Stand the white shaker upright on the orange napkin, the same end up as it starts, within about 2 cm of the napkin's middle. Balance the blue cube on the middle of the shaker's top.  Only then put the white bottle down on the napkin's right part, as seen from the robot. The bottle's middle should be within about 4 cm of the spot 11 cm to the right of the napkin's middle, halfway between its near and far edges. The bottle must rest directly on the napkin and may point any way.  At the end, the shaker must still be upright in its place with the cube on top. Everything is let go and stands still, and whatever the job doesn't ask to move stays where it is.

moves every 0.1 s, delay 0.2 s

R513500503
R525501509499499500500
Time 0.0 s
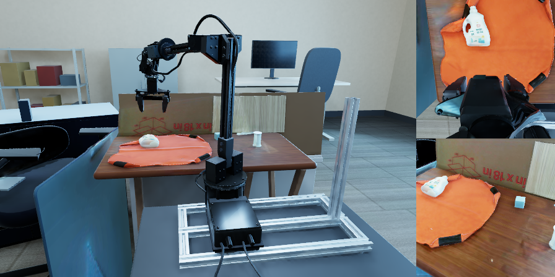C517 R461543455495598517401497488056

R535501512498501500500
R536502512497502499500
R536502512497501499500
R521502508
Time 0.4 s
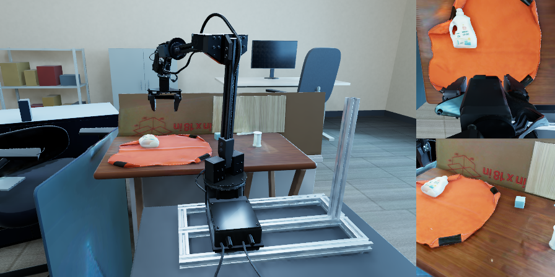C517 R471543459496599516401498487056

R522504508498502499500
R529505510497500499500
R536506512496501499500
R523505508497502499500
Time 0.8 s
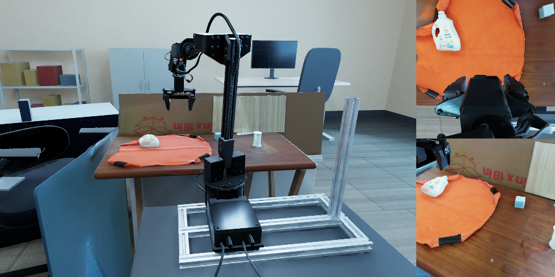C517 R481543462496599514401498487056

R522503509
R529502512
R535502515
R523502510
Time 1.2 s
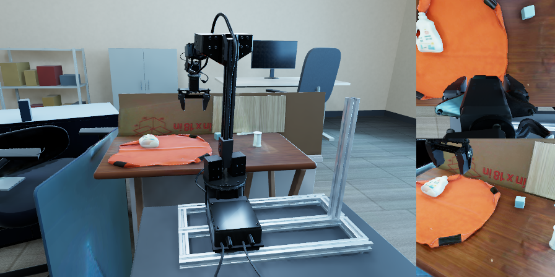C517 R494544466498599512401499487056

R522503509498501501500
R529505511497499500500
R537506514497501499500
R524504510
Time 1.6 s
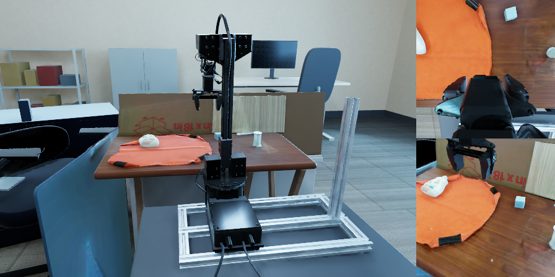C517 R505544469498599510401499487056

R523505509
R530506511498500500500
R537508513497501500500
R524507509497501500500
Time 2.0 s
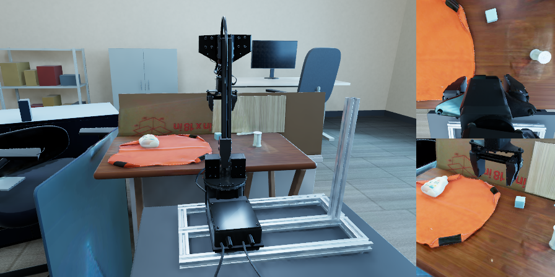C517 R514545472499600509401500487056

R522508508
R529509510498500499500
R536511512497501498500
R527509508497501498500
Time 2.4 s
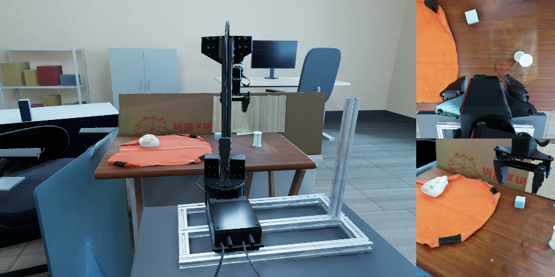C517 R524547475499600506401500487056

R525513508
R527515510
R528517510498500499500
R523515509
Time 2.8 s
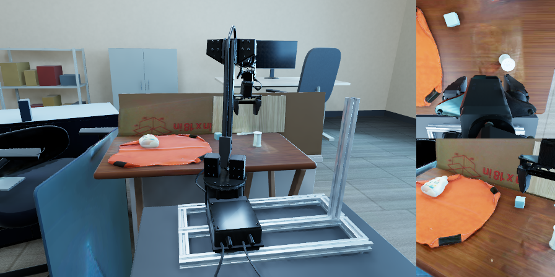C517 R534551478499600504401499488056

R514509506
R510511503
R508513503499499498500
R507515502
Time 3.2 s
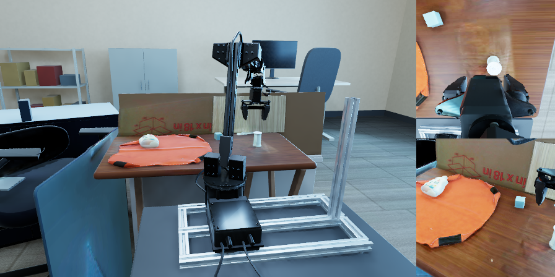C517 R541555480498600502401499488056

R507514502498500499500
R506511501
R506512500
R506512501498499499500
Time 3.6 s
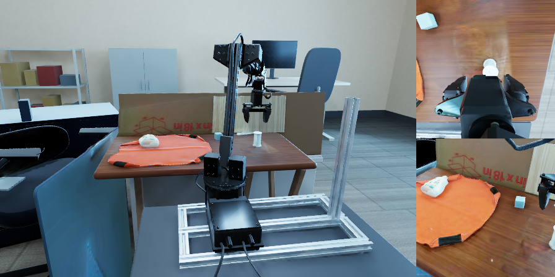C517 R542557481499600502401499489056

R506512501
R506510501
R505506501
R504505501
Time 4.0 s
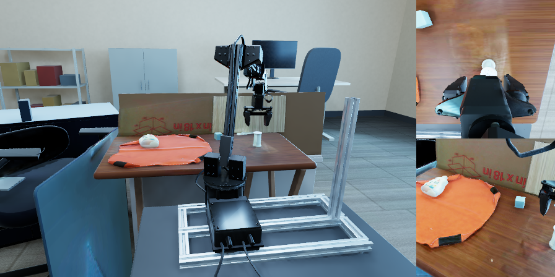C517 R543560481499600500401499489056

R503505501
R503505501
R502503501
R502501500
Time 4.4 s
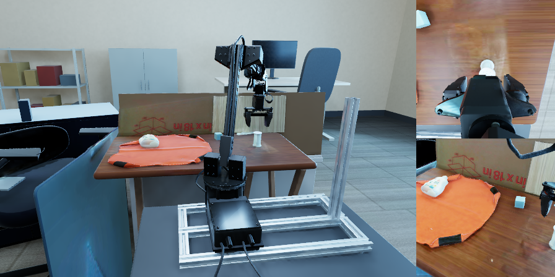C517 R544561481499600500401499488056

hold
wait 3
R500510500
R501518500
R499522499
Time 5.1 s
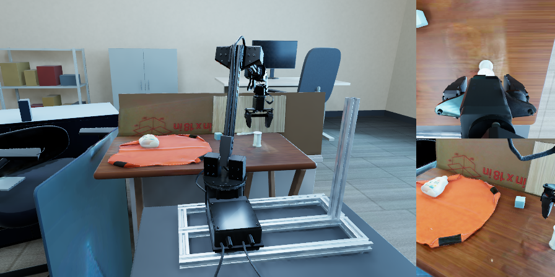C517 R544562482500600500401500488056

R497520499500501502500
R497514499
R498509499
R499505500
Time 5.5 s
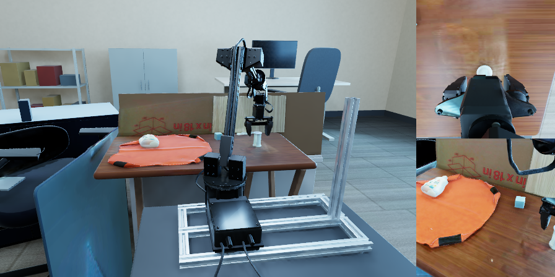C517 R545569482500600500401501488056

R499504499
R499502499
hold
hold
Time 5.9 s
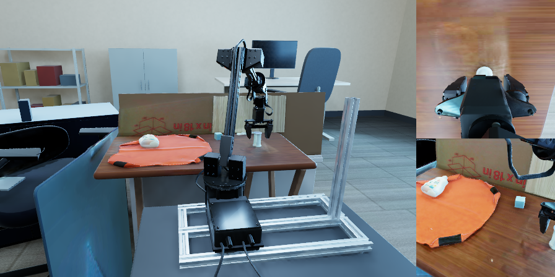C517 R545571482501600500401501488056

hold
R499500500500500500460
R500500500500500500460
R499500500500500500460
R499500500500500500473
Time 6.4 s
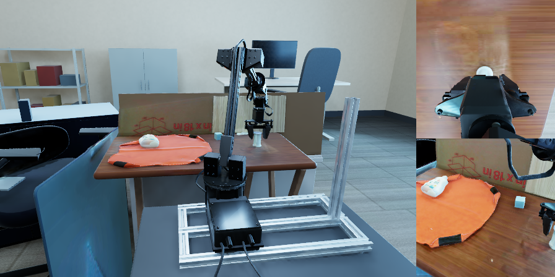C517 R545572481500600500401500488035

R500500501500500500473
R500500500500500500473
R499487502
R500474503501500500490
R499471502
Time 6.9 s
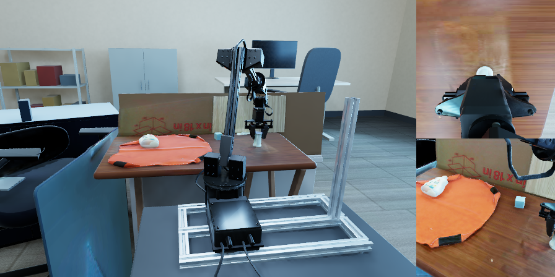C517 R545571481500600500401500488028

R499469502
R500481501
R500491501
R499497500
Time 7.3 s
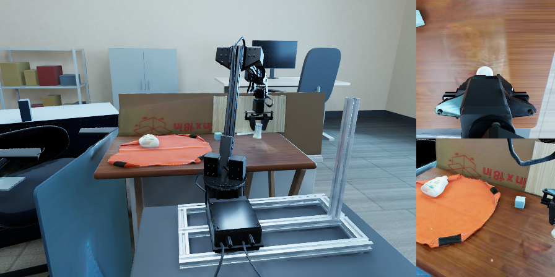C517 R544563482500600500401500488028

R500497500
R499497500
R499497500
R500497500
R500498500
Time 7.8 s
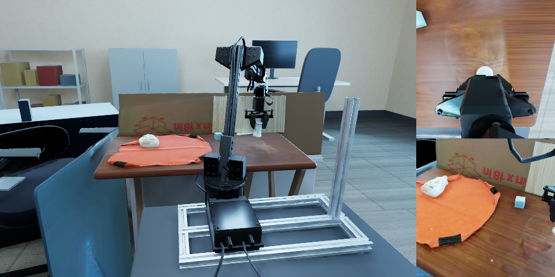C517 R544562482500600500401500488028

hold
hold
hold
hold
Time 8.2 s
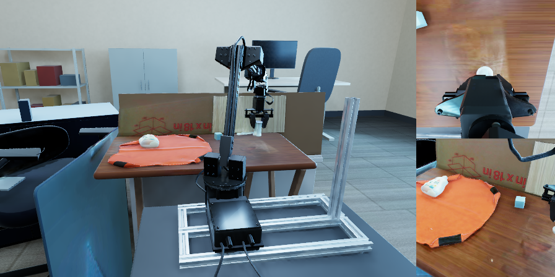C517 R544562482500600500401500488028

R485501498500499500490
R471501496500497500490
R464500494500495500490
R460502495500494500490
R462501495500495500490
R476501497500497500490
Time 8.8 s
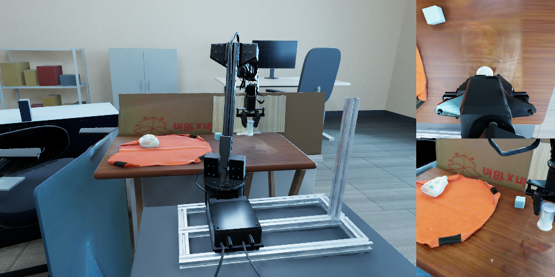C517 R533561479500600499401500483028

R476501497501497500490
R469502495501496501490
R463501494501495501490
R474501496501496500490
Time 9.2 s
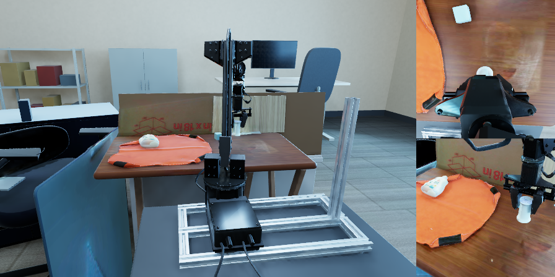C517 R524561478500600499402500480028

R474502496500496500490
R468503495500496500490
R463503494501495500490
R474502496501496500490
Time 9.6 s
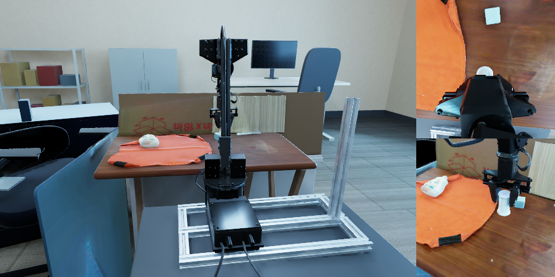C517 R511561476501600499403500474028

R475502496500497501490
R468503495500497501490
R463504494500495500490
R473504495500496500490
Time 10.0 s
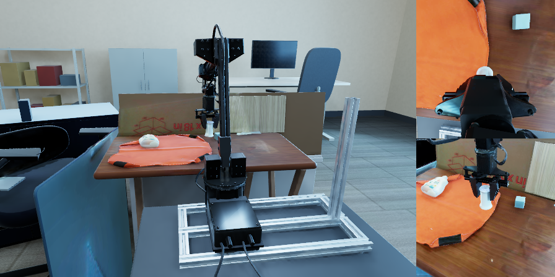C517 R501561475501600500405501470028

R475504496500496501490
R468505496500496501490
R464505497501496500490
R472505497500496500490
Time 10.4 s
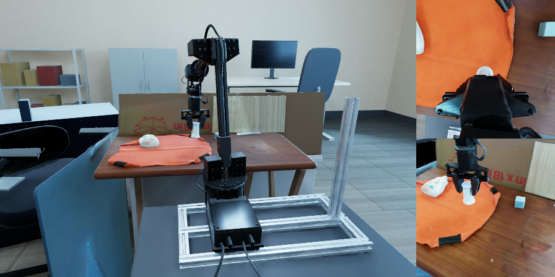C517 R489562472501600499407501464028

R474506497500496501490
R471508496500497501490
R472508496500497500490
R473507496500496500490
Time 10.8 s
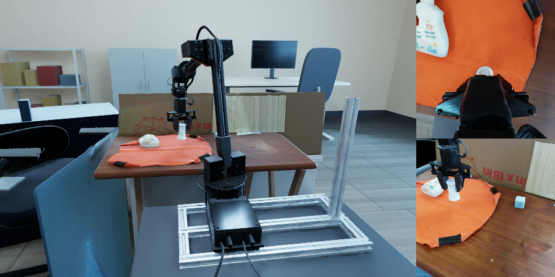C517 R478563471501600500408501460028

R484505498
R491510499
R493512499
R494514497499499500490
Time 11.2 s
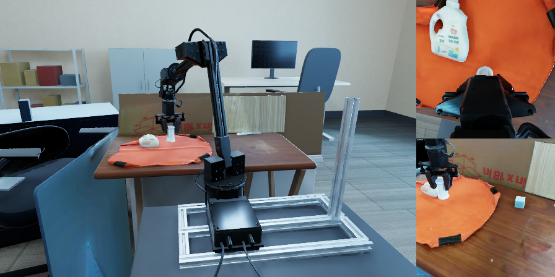C517 R471564470501600500410501456028

R494512497
R495511498
R496512497
R496511497499500500490
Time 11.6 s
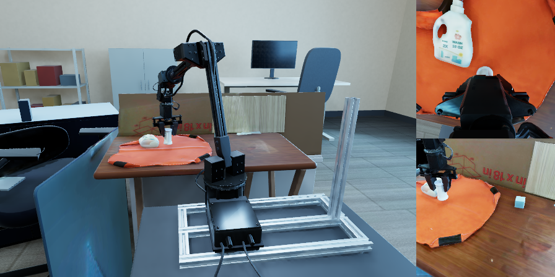C517 R469567470500600501410501455028

R498511498
R498510499
R499507498
R499505498
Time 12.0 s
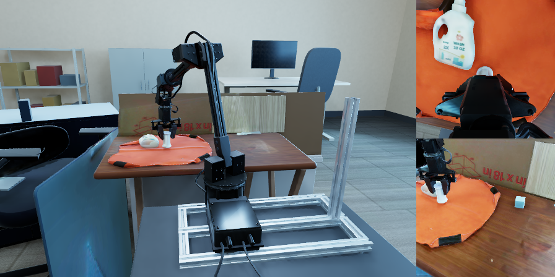C517 R468569470500600501411501455028

R499505499
R498504499
R499504498
R499503499
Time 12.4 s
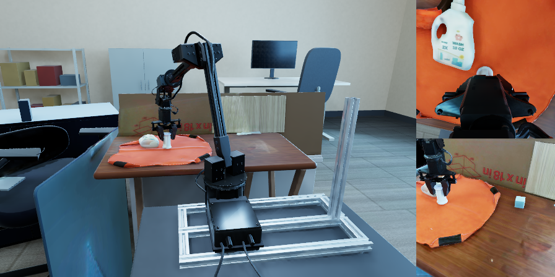C517 R468570470500600501411501455028

R499502499
hold
hold
hold
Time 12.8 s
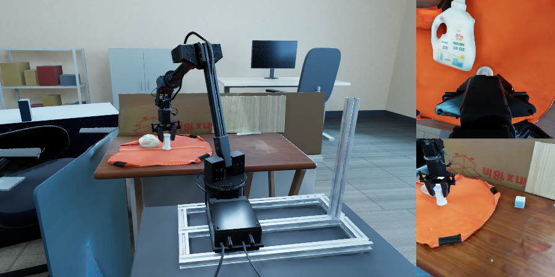C517 R467571470500600500411500455028

hold
R500500500500500500519
R500500500500499499519
R500500500500500500515
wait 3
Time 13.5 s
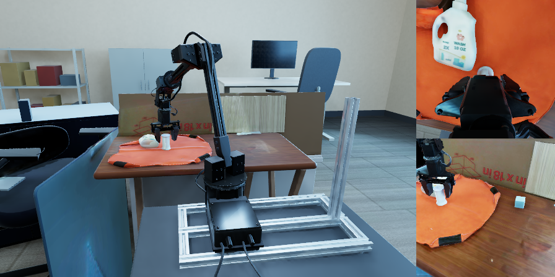C517 R467571470500600500411500455045

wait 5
R501483502
R502467503500501501500
R507454506502501501500
R510444510504499500500
R520458516502500499505
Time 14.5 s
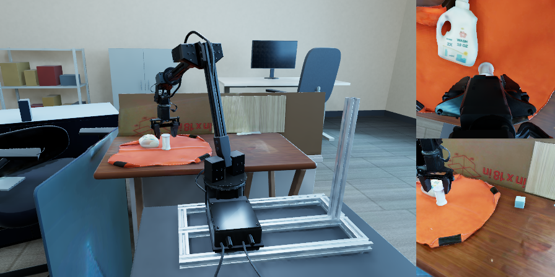C517 R467563469500600499411500455045

R526474520501501500505
R530482521
R531488521
R532493521499501499500
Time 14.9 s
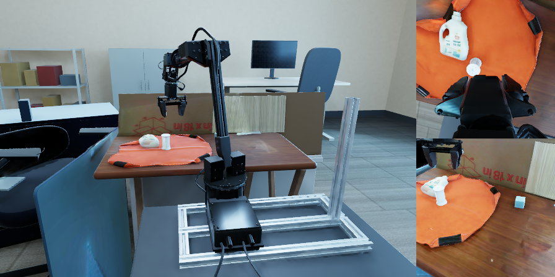C517 R474550475499600500410499456050

R533495522
R522497515
R522500514500502499506
R528501517500501499506
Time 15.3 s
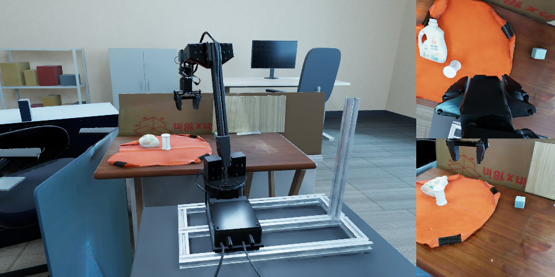C517 R485547483498600500409499458050

R531502520
R524501514
R521505513
R525508517501500499500
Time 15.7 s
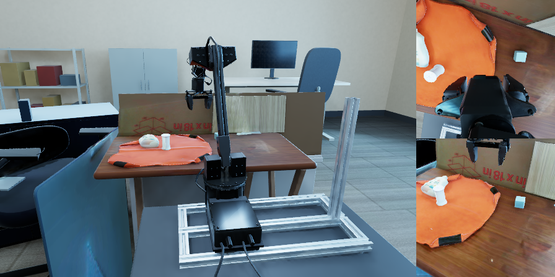C517 R495548490499600500409499460055

R529513520
R523508514
R518515510
R516521509500500499500
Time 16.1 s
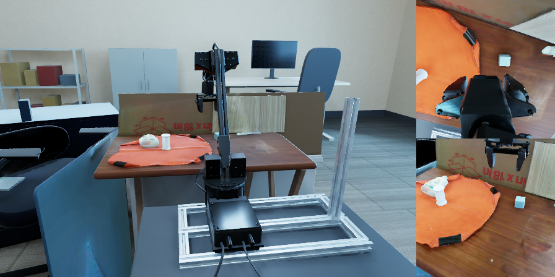C517 R503552495499600499408499460055

R516523508
R514519506
R512511504499501499500
R507510502
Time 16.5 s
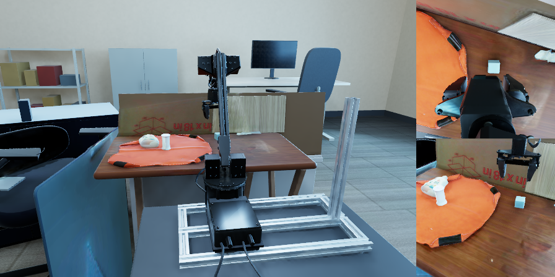C517 R508559499499600500408499461055

R504511501
R504509501
R503509500
R503508500
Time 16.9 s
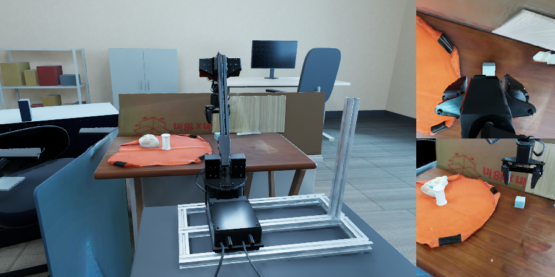C517 R510564500499600499408499462055

R504507500
R504508501
R504507501
R503504500
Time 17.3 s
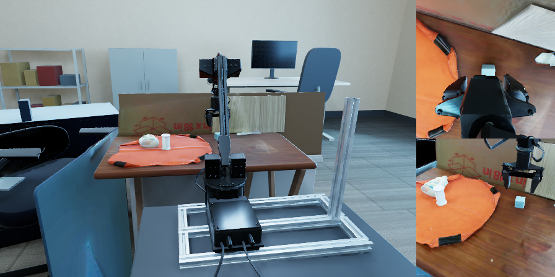C517 R510567501499600500408499462055

R503501500
R503500500
R503499500
R502499500
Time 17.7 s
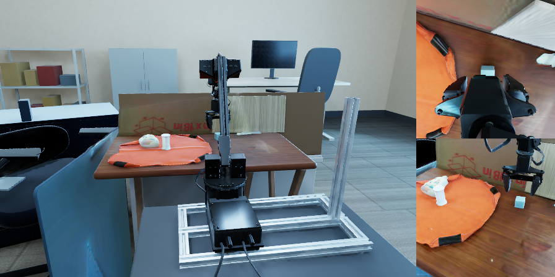C517 R510568500499600499407499462055

R503500500
R502499500
hold
hold
hold
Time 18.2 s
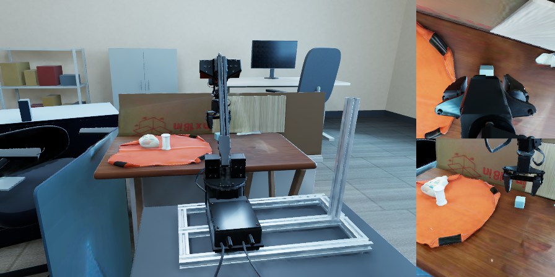C517 R511568500500600499408499462055

R499508500
R499517500500499501500
R495519499500498502500
R492518499
R494513499
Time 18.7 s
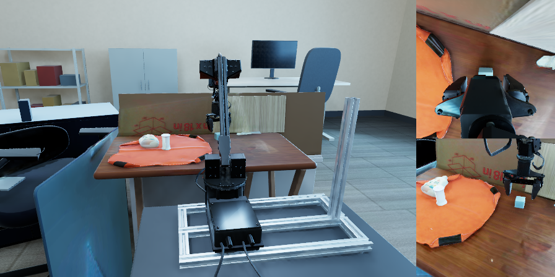C517 R511572501500600500408500460055

R496509499
R497505500
R498504500
R498503500
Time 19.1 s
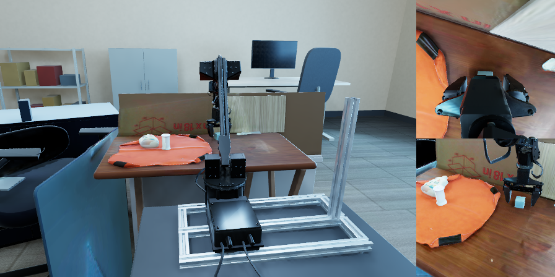C517 R512576500500600500408500460055

R498502500
R498502499
R498501500
R498501500499499500460
R499501500500499500460
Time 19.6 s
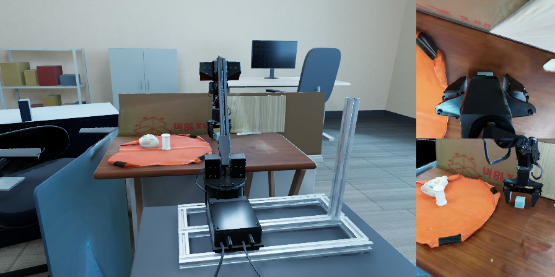C517 R512577500500600500408500460055

R499499500500500500460
R499498500500500500477
R499499500500500500478
R499499500500500500478
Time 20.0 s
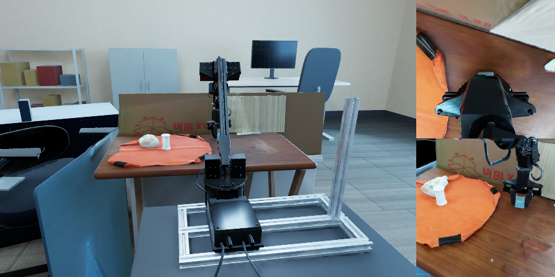C517 R512577500500600499408500460023

R499487501
R498474502501499500490
R501471502502500501490
R504470502502502501490
R504481501
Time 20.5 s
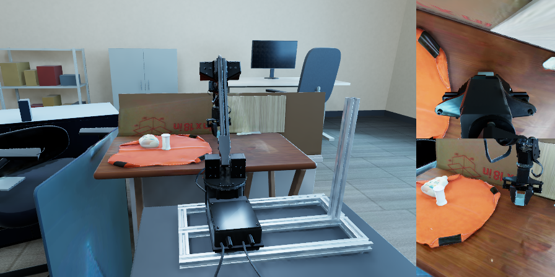C517 R511573500500600499408500460023

R502493500
R501498499
R501498500
R501498500
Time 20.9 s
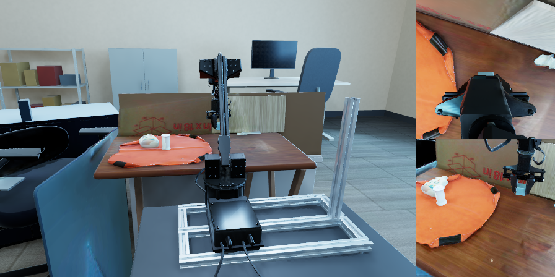C517 R511568501500600500408500460023

R500498499
R501498500
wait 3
R494490498500498500490
R488481495500497500490
R480480488
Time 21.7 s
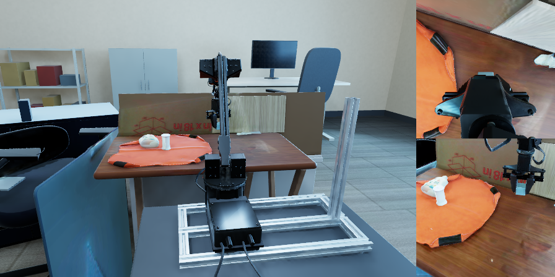C517 R511567500500600499408499460023

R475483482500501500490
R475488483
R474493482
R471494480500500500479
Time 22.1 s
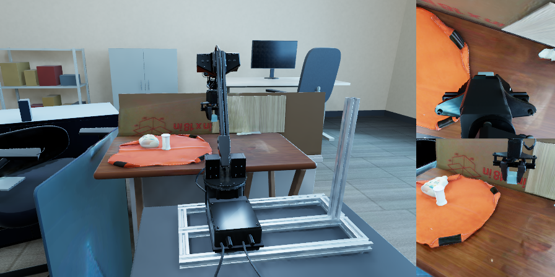C517 R505559496500600501408500460023

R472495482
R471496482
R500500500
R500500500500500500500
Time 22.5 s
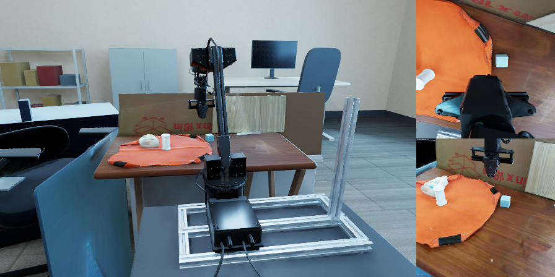C517 R494556488500600499408500461000

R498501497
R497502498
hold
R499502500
